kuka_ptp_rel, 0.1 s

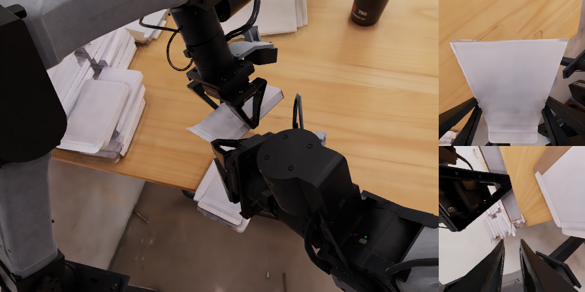R joints 61 88 43 19 5 111, 228 72 154, 51 75 -43, -49 -16 -86, 26. L joints -26 123 109 -81 25 10, 324 73 115, -27 -34 -90, -51 -75 43, 87. Camera 40 -10 558, 43 19 -88, 23 -97 -10

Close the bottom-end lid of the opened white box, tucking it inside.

R: PTP_REL {A1 -0.05, A2 1.22, A3 0.58, A4 0.48, A5 -0.04, A6 -0.01}
R: GRIP(26.5)
L: GRIP(83.6)
